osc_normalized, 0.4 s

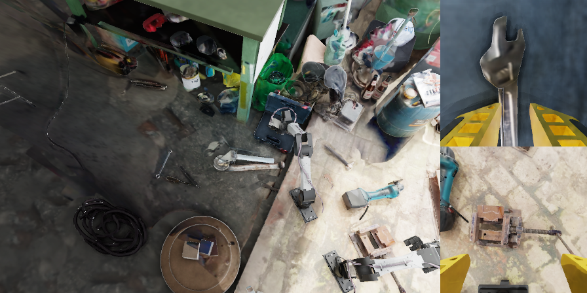R 271 -242 374, 44 0 -90, 3 -100 1, 94. L 147 769 -6, 5 44 -90, 70 63 35, 27. Camera -633 -22 1775, 17 41 -90, 93 -38 0

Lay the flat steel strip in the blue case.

[0.000, 0.000, 0.000, 0.000, 0.000, 0.000, -1.00, -0.121, -0.213, 0.343, -0.009, 0.005, 0.000, 0.43]
